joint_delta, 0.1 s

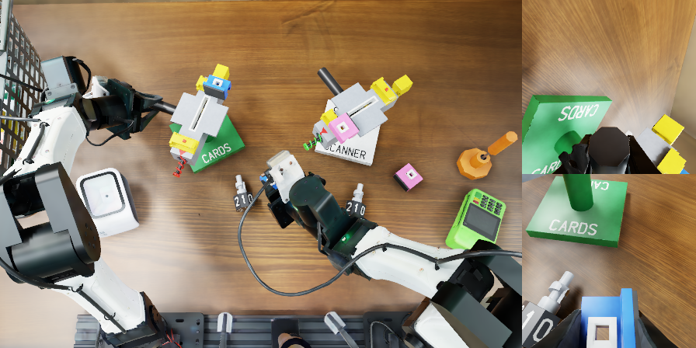R joints 47 89 29 25 7 5, 283 16 76, 65 50 -57, 61 -79 0, 34. L joints 16 110 72 -28 42 -54, 440 258 97, 49 -57 -67, 66 -26 70, 20. Camera 30 32 906, 30 1 -95, 0 -100 -1

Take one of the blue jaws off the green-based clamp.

R527509457527633600490 L500500500500500500493
